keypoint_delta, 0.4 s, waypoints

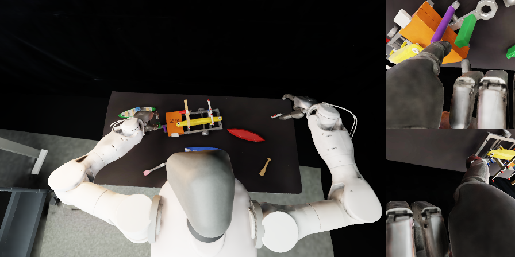R 465 904 424, -29 95 9, -30 0 -96, 94, tips -56 -47 194, -56 -158 197, -20 -80 98, 0 -81 92, 18 -88 81. L -199 1042 411, 34 94 4, -18 2 98, 28, tips -42 79 190, -40 119 196, -16 79 100, 3 80 94, 21 85 83. Camera 1156, 0 94 34, 100 0 0

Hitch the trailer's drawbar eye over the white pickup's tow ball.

R500500500500500500500500500 L504533500498501504500501495
